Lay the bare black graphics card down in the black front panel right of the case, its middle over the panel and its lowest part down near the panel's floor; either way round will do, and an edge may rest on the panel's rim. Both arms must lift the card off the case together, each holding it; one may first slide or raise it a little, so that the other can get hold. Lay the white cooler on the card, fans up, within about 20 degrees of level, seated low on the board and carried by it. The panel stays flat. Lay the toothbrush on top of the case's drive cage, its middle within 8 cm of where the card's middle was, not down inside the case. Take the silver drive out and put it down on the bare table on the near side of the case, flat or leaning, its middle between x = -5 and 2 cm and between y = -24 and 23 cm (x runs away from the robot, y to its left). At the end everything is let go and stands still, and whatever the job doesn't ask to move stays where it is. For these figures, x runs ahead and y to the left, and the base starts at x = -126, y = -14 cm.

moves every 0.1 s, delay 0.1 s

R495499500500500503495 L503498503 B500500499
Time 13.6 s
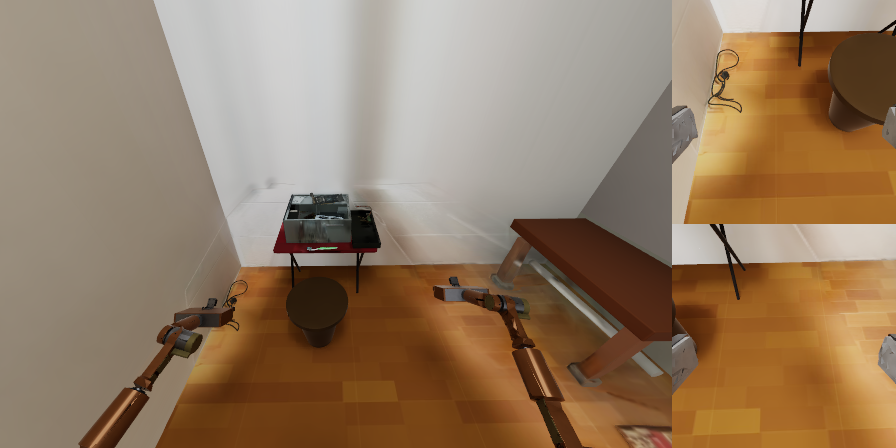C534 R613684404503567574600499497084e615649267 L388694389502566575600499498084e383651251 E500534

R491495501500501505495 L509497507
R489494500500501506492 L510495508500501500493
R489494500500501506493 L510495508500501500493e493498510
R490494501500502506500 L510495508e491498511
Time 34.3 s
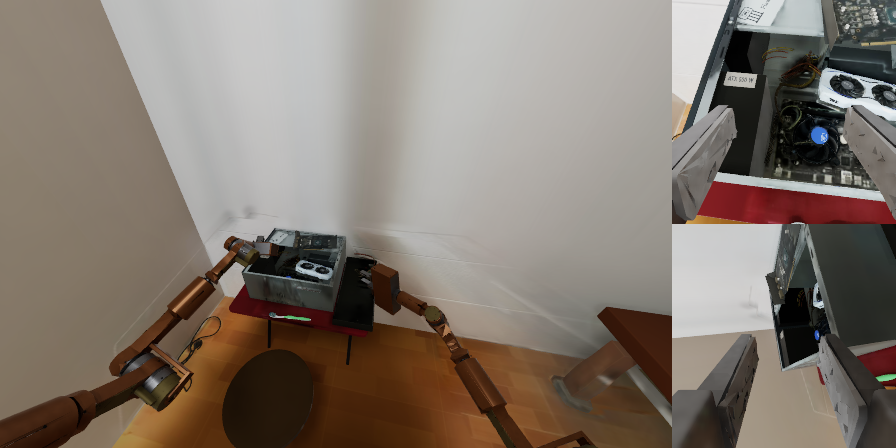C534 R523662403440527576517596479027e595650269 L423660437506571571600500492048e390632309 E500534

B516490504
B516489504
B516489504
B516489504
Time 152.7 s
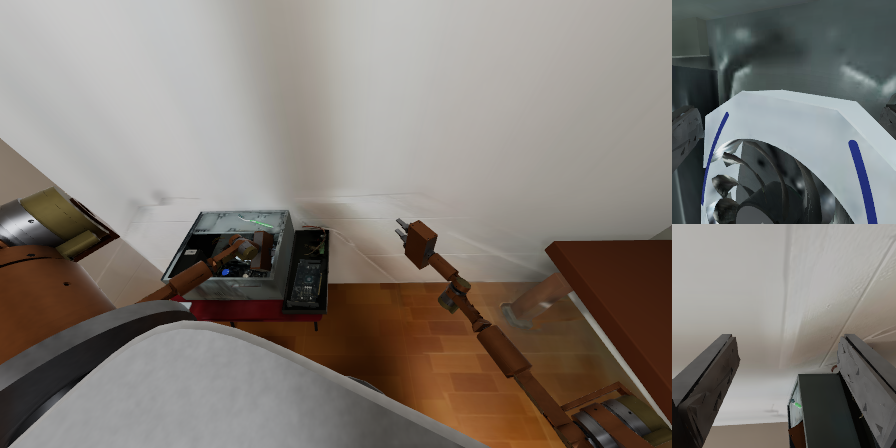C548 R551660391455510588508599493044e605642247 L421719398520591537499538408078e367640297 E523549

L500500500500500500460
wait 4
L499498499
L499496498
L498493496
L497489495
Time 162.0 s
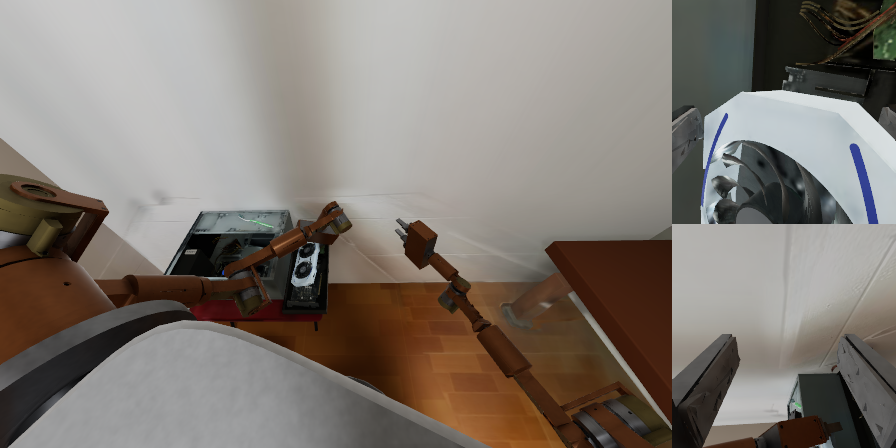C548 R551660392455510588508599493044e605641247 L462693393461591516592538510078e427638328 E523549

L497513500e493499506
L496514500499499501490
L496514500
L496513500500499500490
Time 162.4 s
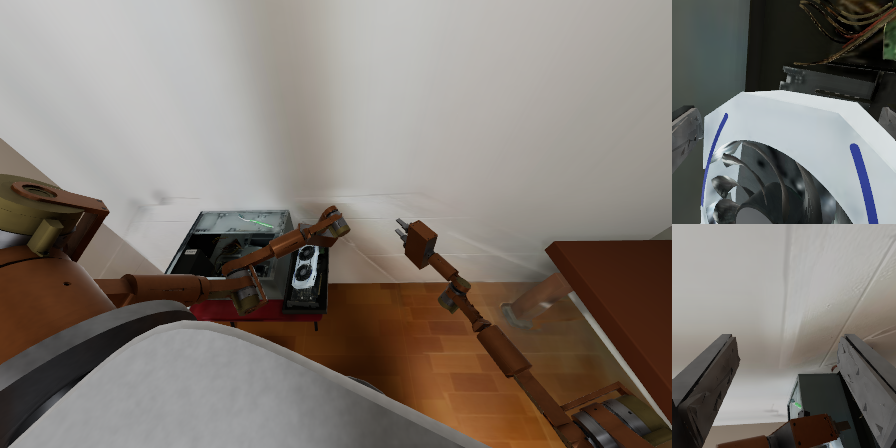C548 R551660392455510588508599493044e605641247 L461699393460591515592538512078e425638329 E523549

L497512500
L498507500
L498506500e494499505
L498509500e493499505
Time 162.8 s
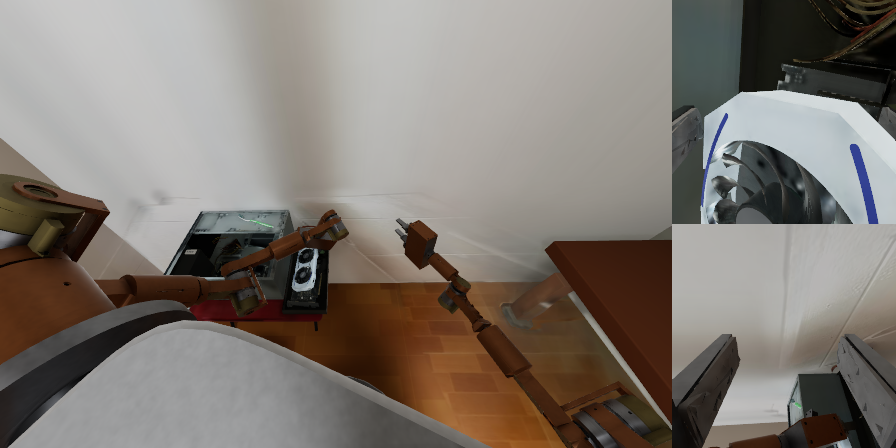C548 R551660392455510588508599493044e605641247 L460703393460591514592538513078e424638329 E523549

L497509500
L497508500
L498507500
L498506499
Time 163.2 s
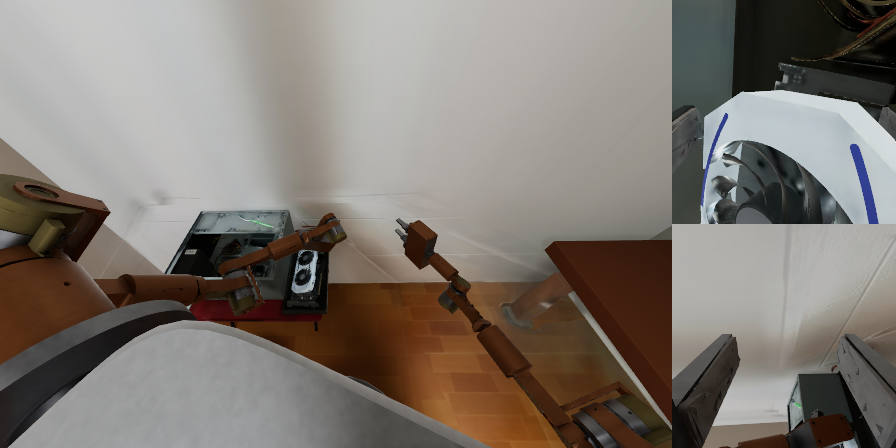C548 R551660392455510588508599493044e605641247 L459707393460591514592538512078e423638329 E523549

L499506500
L498506500
L499505500e496498505
L499504500e496498506
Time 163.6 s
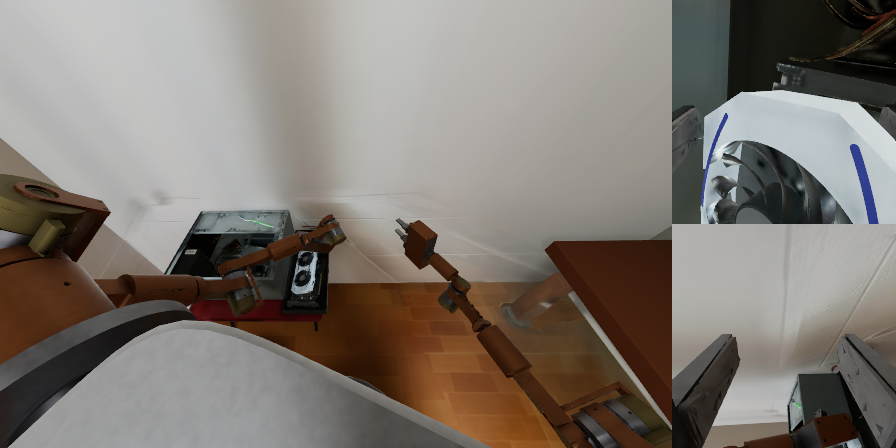C548 R551660392455510588508599493044e605641247 L458709393460591514592538513078e422638329 E523549

L498503501
L499504500
L499504500
L498504500
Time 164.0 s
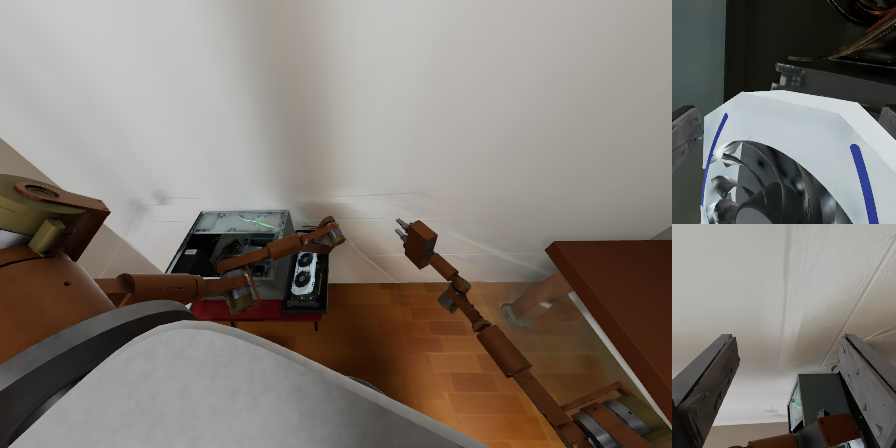C548 R551660392455510588508599493044e605641247 L458711393460591514592538513078e421638330 E523549

L498504499
L499504499
L499504500
L499504500e497498505
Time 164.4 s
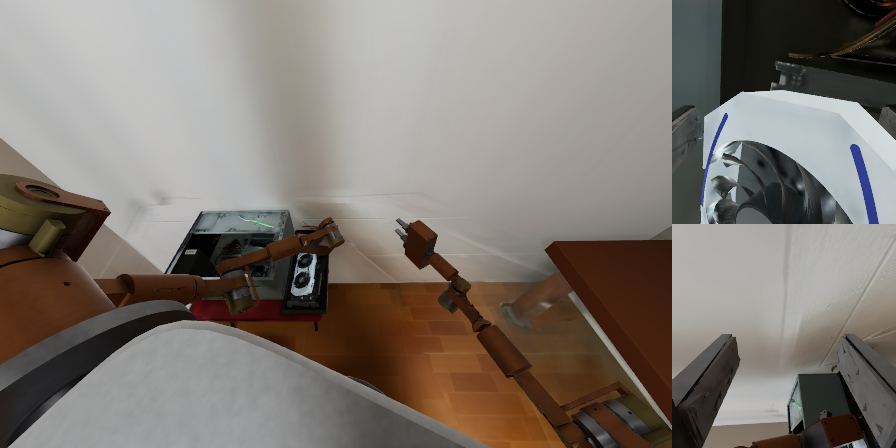C548 R551660392455510588508599493044e605641247 L457712393460591514592538513078e421638330 E523549

L499504500e497498505
L499502501
hold
hold
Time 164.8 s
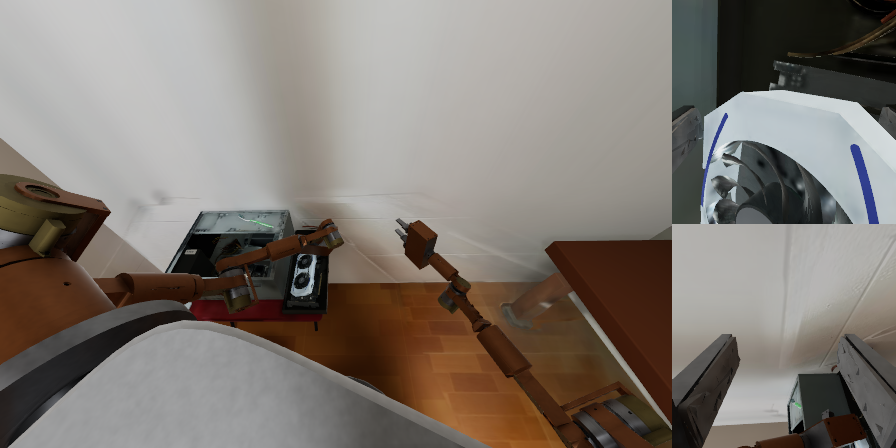C548 R551660392455510588508599493044e605641247 L457713393460591514592538513078e420637331 E523549

hold
L500503500
L500505500
L500507500
L500508500
L499508501
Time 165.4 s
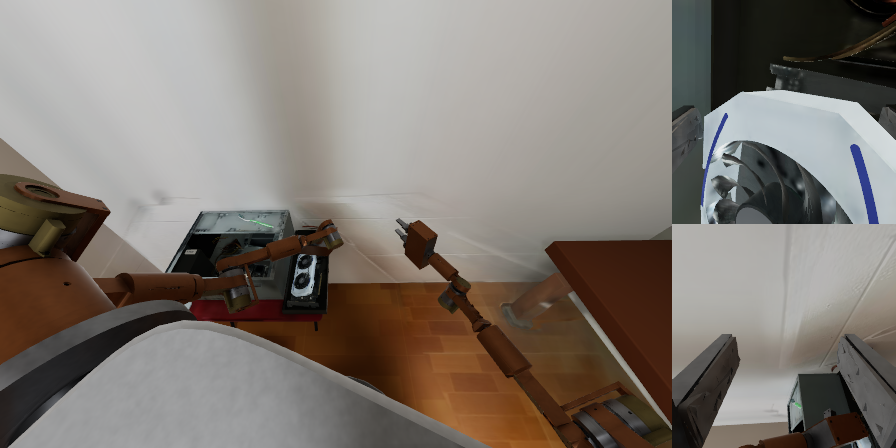C548 R551660392455510588508599493044e605641247 L457715393460591514592538513078e420637331 E523549

L500507501
L500506500
L500506500
L500506500
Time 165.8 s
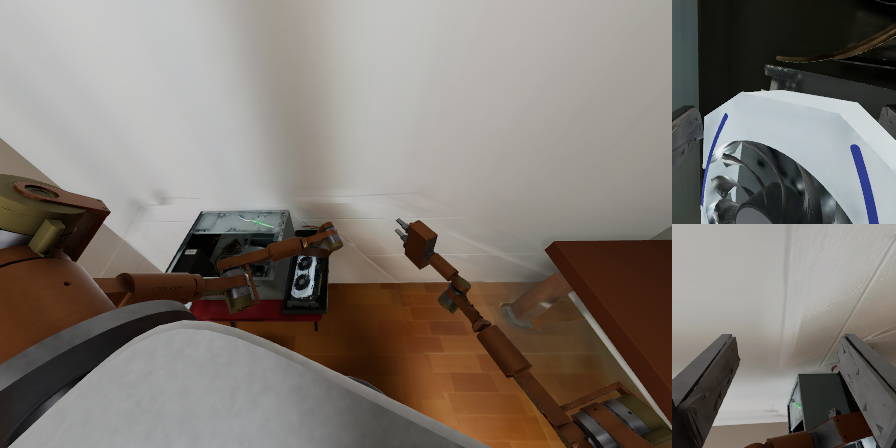C548 R551660392455510588508599493044e605641247 L456719394460591514592538513078e421637331 E523549

L500505500
L500504500
L500504500e499498505
L500504499e498498505
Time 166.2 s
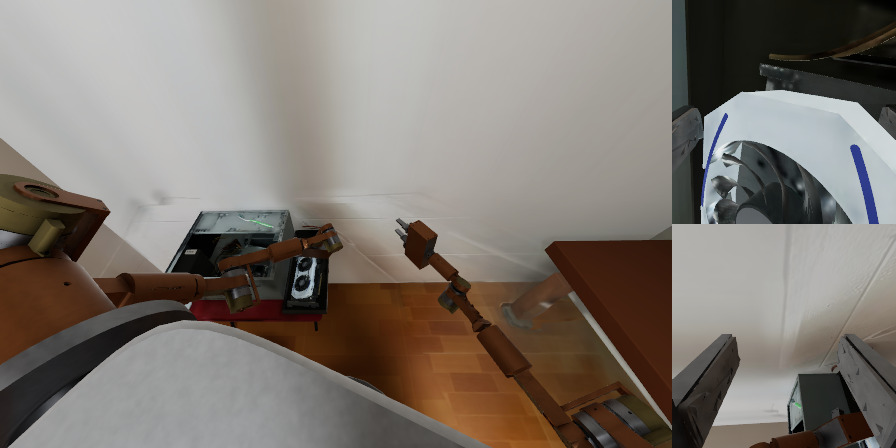C548 R551660392455510588508599493044e605641247 L457721393460591514592538513078e421637331 E523549

L500504500
L500504501
L500504500
L500504500
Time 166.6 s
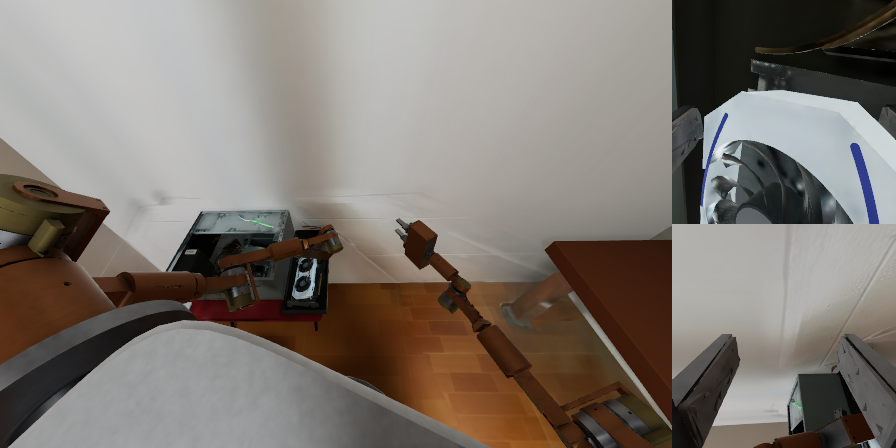C548 R551660392455510588508599493044e605641247 L457722393460591514592538512078e421637332 E523549

L500504500
L500503500
L500503500
L500503500
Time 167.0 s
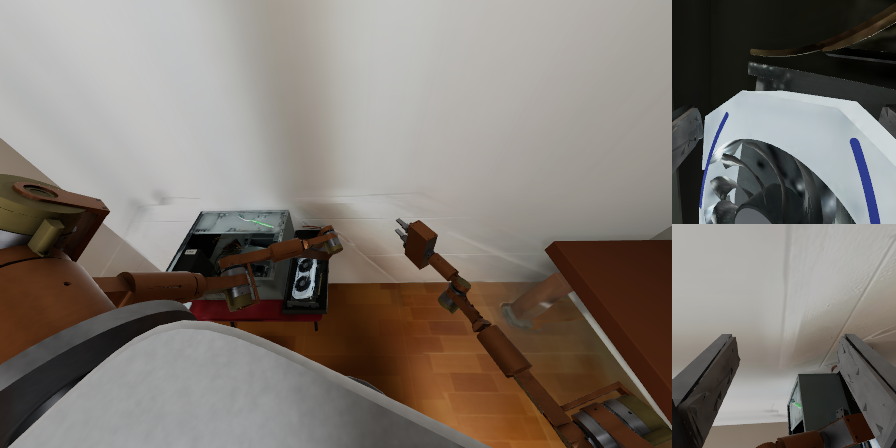C548 R551660392455510588508599493044e605641247 L456723394460591514592539511078e422637332 E523549

L501502500500498500514
L501501500500498500507
hold
L500500500500500500500
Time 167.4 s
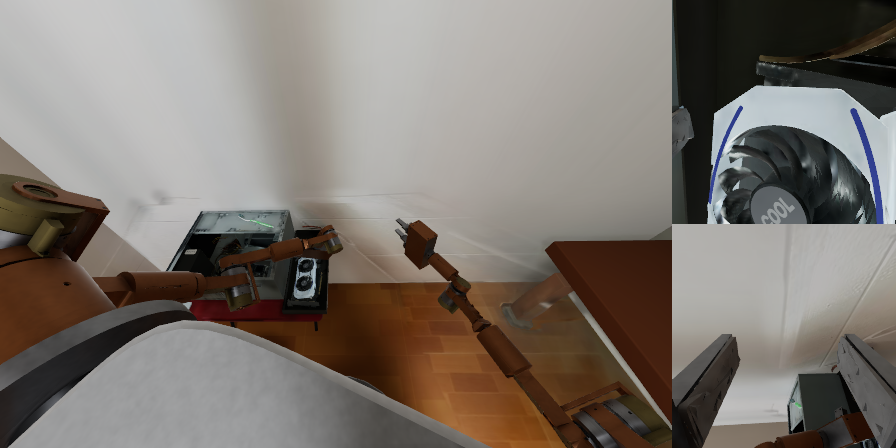C548 R551660392455510588508599493044e605641247 L456722394459590515591539512087e422636332 E523549

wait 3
L501499500
L502498499
L504494499
L505492499
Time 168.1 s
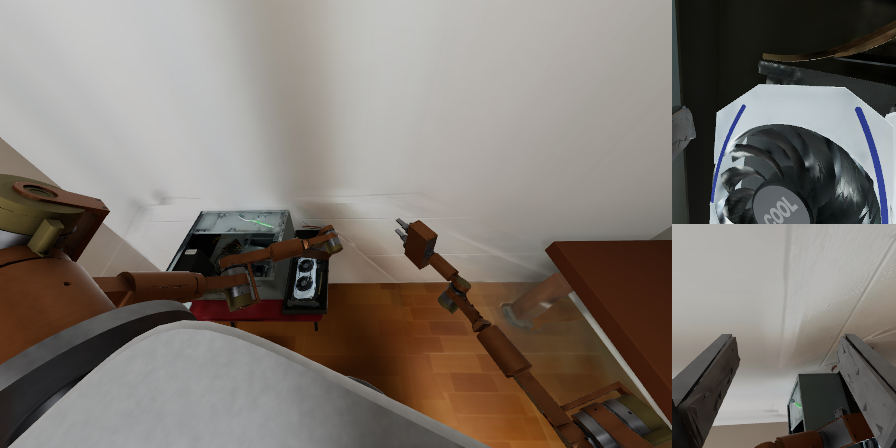C548 R551660392455510588508599493044e605641247 L456722394459590514591540512086e422636332 E523549

L506490498
L506488498
L505491499
L503491498
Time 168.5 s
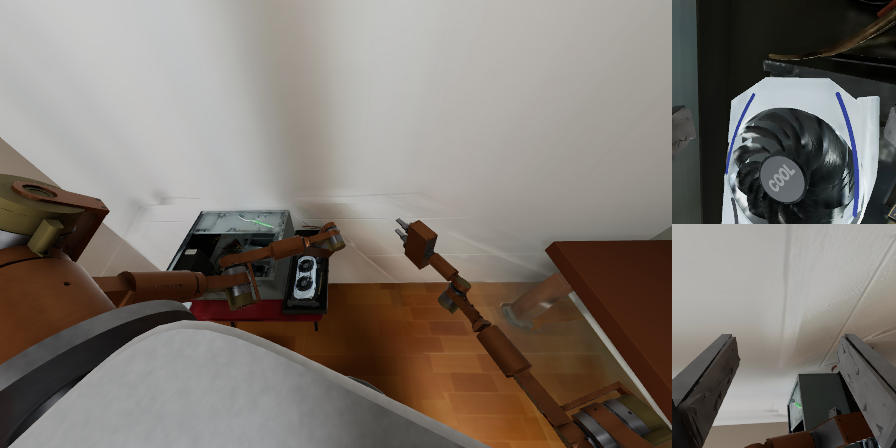C548 R551660392455510588508599493044e605641247 L458717394459590514591540512086e422636333 E523549

L503488498
L503487498
L502487498
L501493499
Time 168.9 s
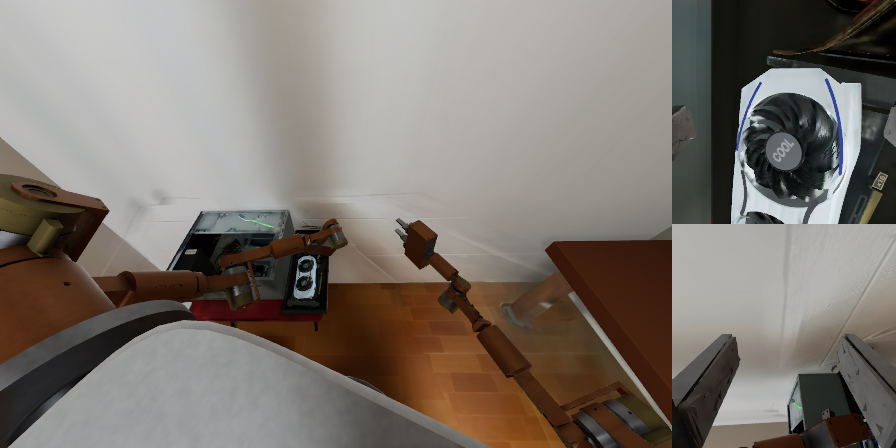C548 R551660392455510588508599493044e605641247 L460711392459590514591539512086e422636333 E523549

L500493499
L500488498e494498505
L500487498e494498505
L500487499
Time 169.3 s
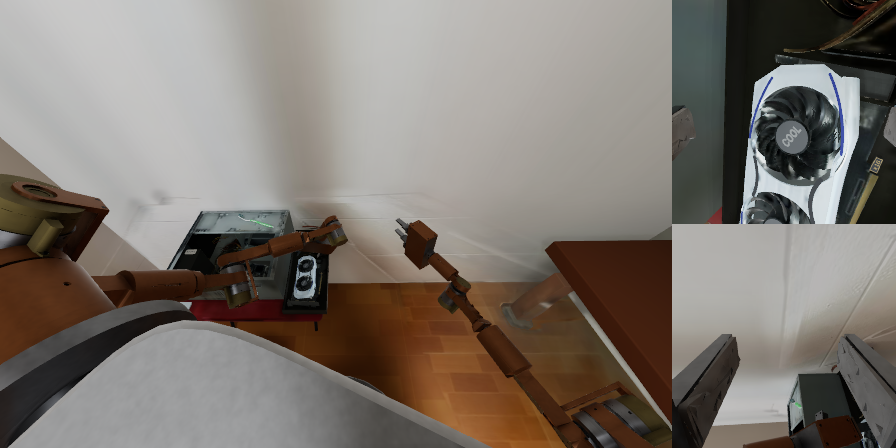C548 R551660392455510588508599493044e605641247 L460707392459590514591539512086e421636334 E523549

L500487498
L500490498
L500490499
L500488498
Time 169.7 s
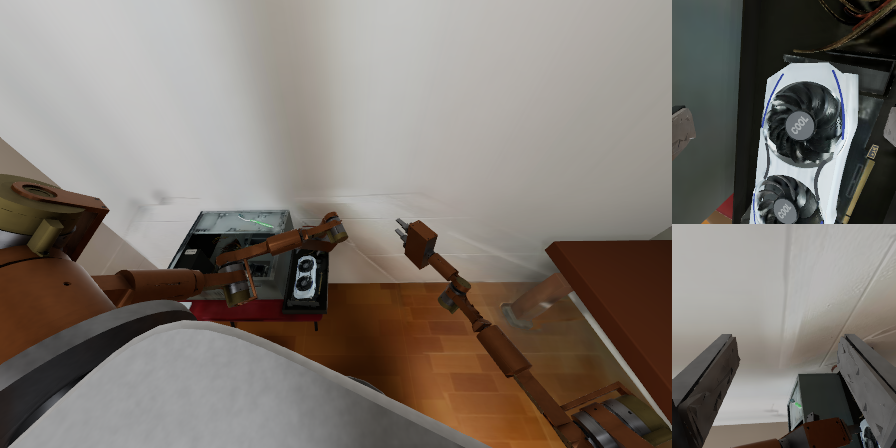C548 R551660392455510588508599493044e605641247 L460702391459590514591539512086e420636335 E523549

L500492499
L500497500
hold
hold
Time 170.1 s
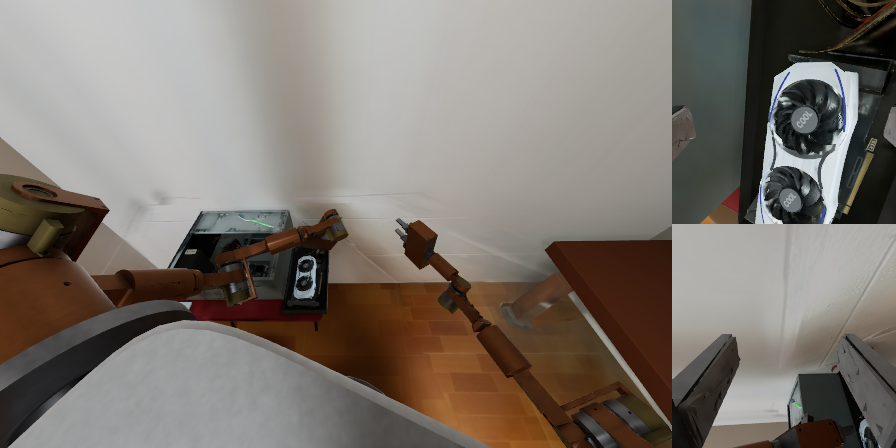C548 R551660392455510588508599493044e605641247 L460699391459590514591539512086e419635335 E523549

hold
hold
hold
hold
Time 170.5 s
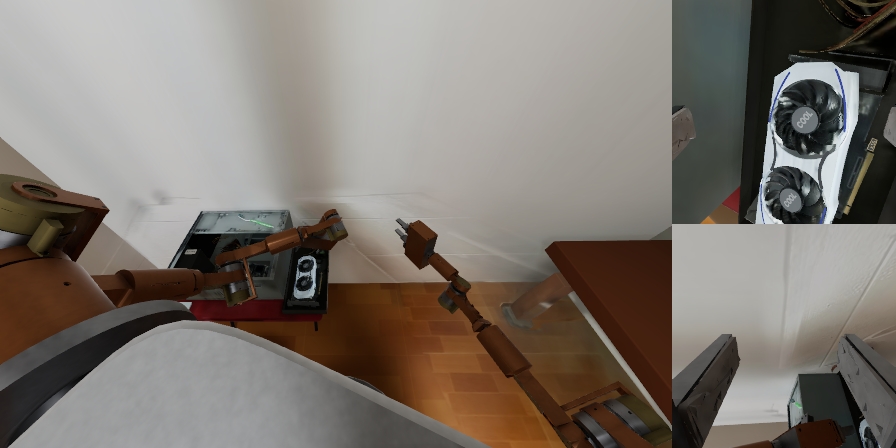C548 R551660392455510588508599493044e605641247 L460699391459590514591539512086e419635335 E523549

hold
hold
hold
hold
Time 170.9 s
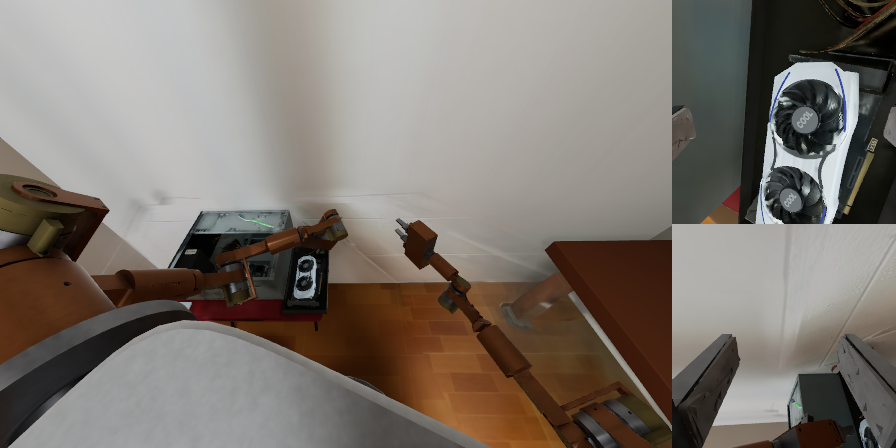C548 R551660392455510588508599493044e605641247 L460699391459590514591539512086e419635335 E523549

hold
hold
hold
hold
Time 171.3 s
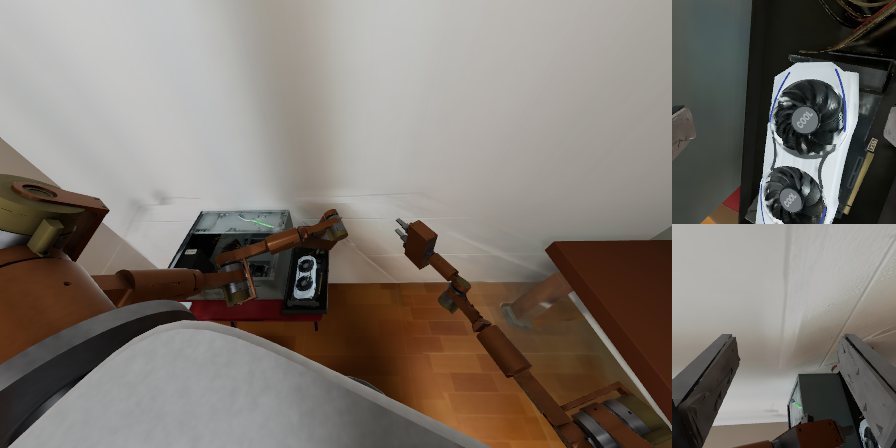C548 R551660392455510588508599493044e605641247 L460699391459590514591539512086e419635335 E523549

done
